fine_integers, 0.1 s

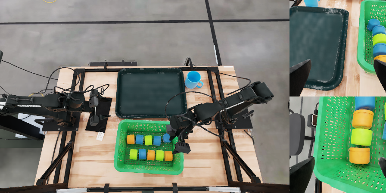R -169 -124 170, -50 40 -77, 85 4 -53, 80. L 18 201 197, 10 -83 -54, -99 -12 0, 80. Camera -301 4 1036, 42 1 -91, -1 -100 -1
-16922,-12366,16966,-18002,-16669,1286,7980,1819,20084,19667,17289,-15340,9471,7980

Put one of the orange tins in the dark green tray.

-17117,-11989,16150,-18361,-17135,1497,7980,1797,20083,19666,17281,-15343,9459,7980
